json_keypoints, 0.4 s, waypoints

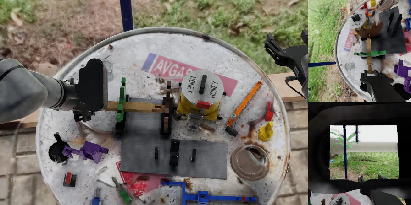R 525 -222 254, 96 16 -25, 17 -99 2, 66. L 465 202 60, 42 -17 -89, -90 1 -43, 36. Camera 12 29 846, 51 2 -86, 4 -100 0
{"right": {"points": [410.2, -241.1, 283.8, 517.7, -180.0, 253.0, 532.0, -264.4, 254.7]}, "left": {"points": [414.4, 223.1, 167.1, 439.1, 202.7, 48.1, 490.1, 201.9, 72.2]}}

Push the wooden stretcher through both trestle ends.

{"left": {"points": [414.7, 215.8, 167.6, 455.9, 195.4, 56.3, 473.9, 194.8, 64.9]}}
